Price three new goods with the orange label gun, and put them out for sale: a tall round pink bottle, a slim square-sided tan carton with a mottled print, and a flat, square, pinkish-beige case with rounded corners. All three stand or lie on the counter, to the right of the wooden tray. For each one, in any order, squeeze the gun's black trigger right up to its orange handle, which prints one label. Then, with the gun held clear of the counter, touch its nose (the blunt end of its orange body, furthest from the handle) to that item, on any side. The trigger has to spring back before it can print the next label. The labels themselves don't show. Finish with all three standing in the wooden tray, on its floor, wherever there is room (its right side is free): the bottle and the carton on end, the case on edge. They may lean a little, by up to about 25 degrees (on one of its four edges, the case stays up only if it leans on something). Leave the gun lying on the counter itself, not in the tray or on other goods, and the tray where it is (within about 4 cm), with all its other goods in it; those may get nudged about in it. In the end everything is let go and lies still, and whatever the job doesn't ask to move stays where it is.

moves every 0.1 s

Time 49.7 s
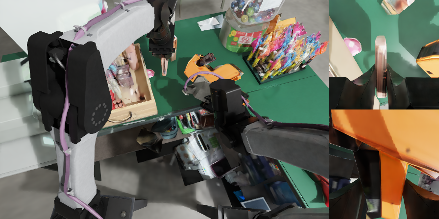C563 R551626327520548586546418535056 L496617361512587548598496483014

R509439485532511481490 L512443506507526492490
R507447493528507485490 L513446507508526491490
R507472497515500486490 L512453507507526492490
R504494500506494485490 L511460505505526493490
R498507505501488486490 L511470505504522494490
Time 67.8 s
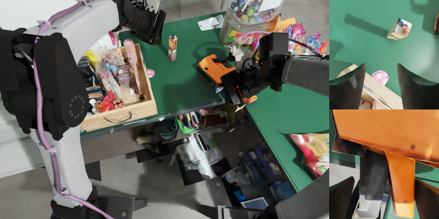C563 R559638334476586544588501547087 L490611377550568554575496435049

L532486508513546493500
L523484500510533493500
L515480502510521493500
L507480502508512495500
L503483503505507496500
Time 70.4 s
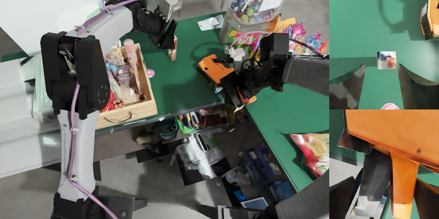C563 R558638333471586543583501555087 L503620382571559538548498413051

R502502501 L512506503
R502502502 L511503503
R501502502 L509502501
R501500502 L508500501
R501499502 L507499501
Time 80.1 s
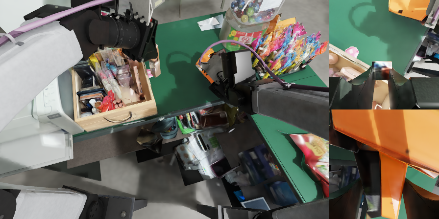C563 R559630334517575564569444546056 L490590339559560554570495429018

R502519505484499537490 L464502466504496504500
R500519505485498536490 L465504466504496504500
R498517502486498533490 L469506472503497504500
R497516500487498531490 L474507478501497504500
R496513499490498526490 L481508488501497504500
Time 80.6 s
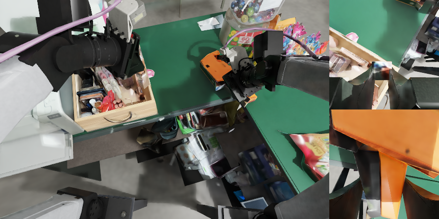C563 R562636336489587549584482552056 L482589328559557557571497430018

R496509498493498521490 L485509494501497504500
R495506497496498514490 L487509497501497504500
R496503497498498509490 L487508498501497505500
R497501497498498506490 L487507499501497505500
R500500497499499505490 L487506499501497504500
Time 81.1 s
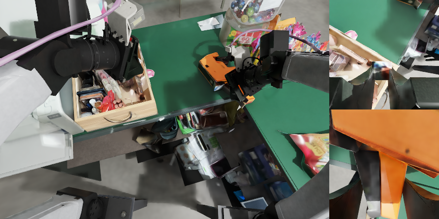C563 R560638336475587543585498553056 L481590327559558556571497429017

R501500498499499504490 L488506500501497504500
R501500498499499504490 L491504500501497503500
R502500498 L495503501500498503500
L497501501
hold
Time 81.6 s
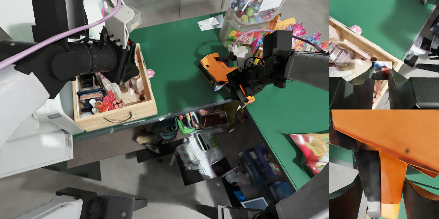C563 R561638335472586542585501553056 L478591326555560558573500431017

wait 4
L501498501
L501498501
L501498501
L501498501
L501498501
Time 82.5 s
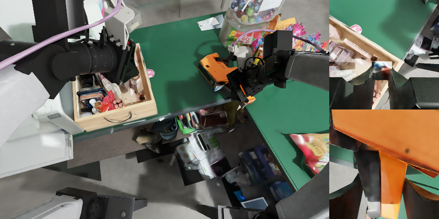C563 R561638335472586542584502554056 L478591326555560558573500431017

R498500499500502499514 L501506501
R496500498500504499506 L502515501
R495500496500505499521 L502529501
R494501493500506499512 L502545497
R494501491499506499517 L502552494496500500500
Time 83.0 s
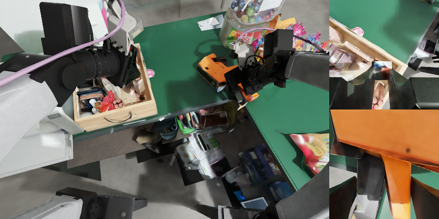C563 R560637337472585545586501551081 L478597328555557561573503431017

R493503487498506498509 L502551494496500500500
R494504486497504498505 L502541494495500500500
R497504486497504497500 L502536494495500500500
R499504486497503497500 L502531495497500500500
R499504486497503496500 L502531494496500500500
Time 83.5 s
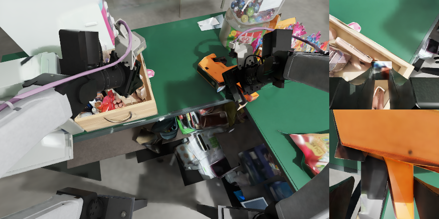C563 R559637337472584546587502549087 L479608329555557561573503431017

R499504486497502496500 L502529492495500500500
R498503490498502497500 L502526493496500500500
R499503493 L501523493497500500500
R500502496 L501523493496500500500
R500501498 L501523493496500500500
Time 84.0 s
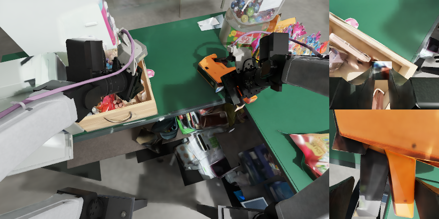C563 R559638334476586545588501547087 L479613329555557560573502431017

L502520493496500500500
L502520493496500500500
L501520493497500500500
L501519493497500500500
L501517492496500500500
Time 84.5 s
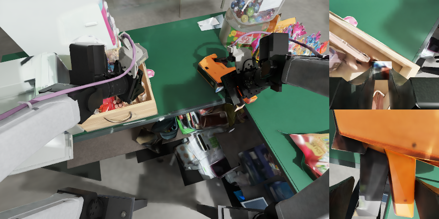C563 R559638334476586544588501547087 L479616329555558560573502431017

L501514493496500500500
L501513493497500500500
L502512493497500500500
L502513493497500500500
L501510494497500500500
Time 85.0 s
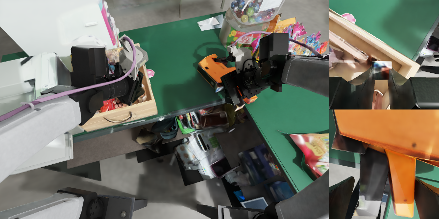C563 R559638334476586545588501547087 L478618328555559559573501432017

L501507496
L501503498
L502502498
L501502498
L501502498
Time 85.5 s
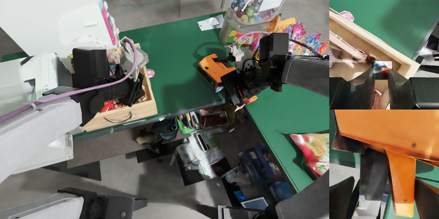C563 R559638334476586545588501547087 L479619327555559559573501432017

L501502498
L500501498
L500501498
L500501499
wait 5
R500498503 L500502499
R501496506501498500500 L500503498
R502492509501496500500 L500504498
R503489512502495500500 L500504499
R503484514502495500500 L500504499499500500518
R502483511502495500500 L500504499499500500518
R502483509502497500500 L500502500500500500512
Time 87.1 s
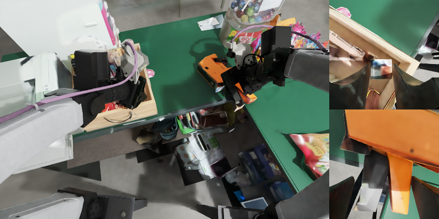C563 R558634335473586543585501552087 L478621326555560558573499432034

R503481508 L501496503
R505469508503500499500 L499492503
R507456510506500499500 L497487503503499500500
R508447510508500499500 L496483502504499499500
R509444509508501499500 L495479501504499499500
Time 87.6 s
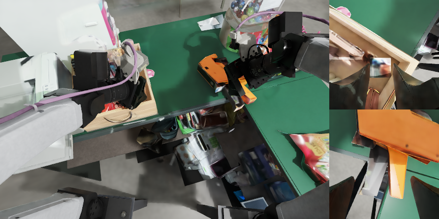C563 R558622334472585544584500554087 L478620325555560558573499432035

R511446506507501499500 L494477501505499499500
R511458506506502499500 L495478503505500499500
R511467499502502499500 L493475502505500499500
R510472490498501500500 L491471501505499499500
R509481490497501500500 L491457504507500499500
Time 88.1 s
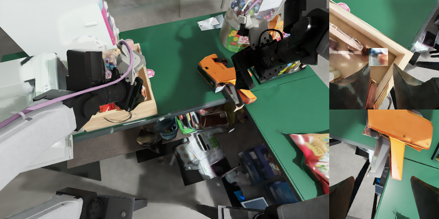C563 R558610331472586543584501554087 L477617322555561557573497432035

R509486495499501500500 L492445508510501499500
R508490500 L494450512511501499500
R508492503 L496446513511501500508
R508492505 L498446511508501501508
R508491505 L498445512509501501505
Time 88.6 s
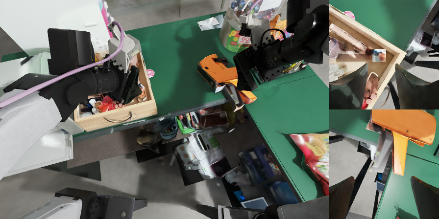C563 R558609329471587541584502555087 L476604323555561557573498431042

R508491505 L499446512507501502519
R508491505 L499453507502501504519
R507494504 L498463508503500503511
R504498502 L498469510504499504519
R502500501 L498475507501499505519
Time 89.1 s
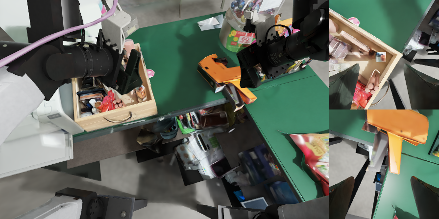C563 R560607330472586543585501553087 L476592323554564555573498431074

L498473509502499506510
L497473510503499505500
L497479509504500504500
L496484505503500504507
L495488501500499505507
